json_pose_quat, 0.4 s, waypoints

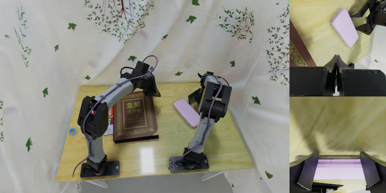R 327 -348 16, -1 -4 -100, -86 -50 3, 86. L 344 -105 169, 24 -66 -71, -17 -75 64, 0. Camera -169 -17 908, 56 -1 -83, -6 -100 -3
{"right": {"position": [0.327, -0.348, 0.016], "rotation": [0.020, 0.867, -0.498, 0.003], "gripper": 0.086}, "left": {"position": [0.344, -0.105, 0.169], "rotation": [0.353, 0.924, -0.036, 0.145], "gripper": 0.000}}

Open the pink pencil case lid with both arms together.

{"right": {"position": [0.329, -0.344, 0.032], "rotation": [0.015, 0.856, -0.517, 0.021], "gripper": 0.087}, "left": {"position": [0.349, -0.118, 0.154], "rotation": [0.347, 0.927, -0.029, 0.139]}}
